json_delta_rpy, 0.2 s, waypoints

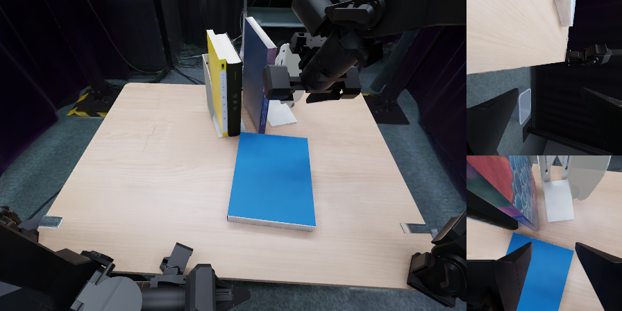R 312 -149 147, 43 19 -88, 22 -97 -10, 58. L -56 -34 17, 14 -93 -34, 5 -33 94, 85. Camera -119 -38 465, 64 4 -77, 6 -100 0

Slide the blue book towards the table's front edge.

{"right": {"position": {"x": 9.2, "y": -8.2, "z": -51.5}, "rotation": {"roll": -3.5, "pitch": -3.6, "yaw": 1.8}, "grip": 0.69}, "left": {"position": {"x": 0.0, "y": -0.1, "z": 0.2}, "grip": 1.00}}
